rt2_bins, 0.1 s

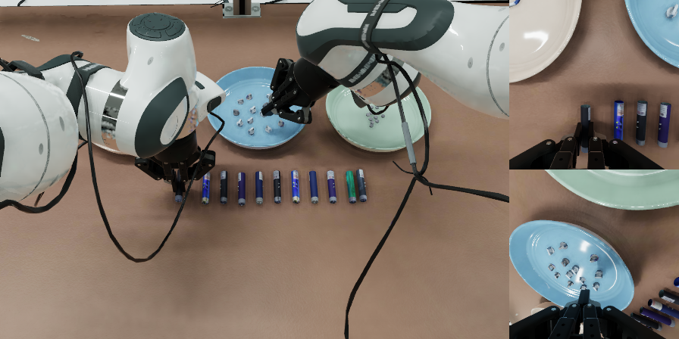R 651 -45 59, 9 57 -82, -93 -25 -28, 3. L 514 115 26, -1 2 -100, -1 -100 -2, 12. Camera -8 -2 854, 55 -1 -83, -1 -100 1

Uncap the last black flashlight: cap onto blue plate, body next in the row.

0 128 128 125 129 128 128 255 128 128 127 128 128 128 255
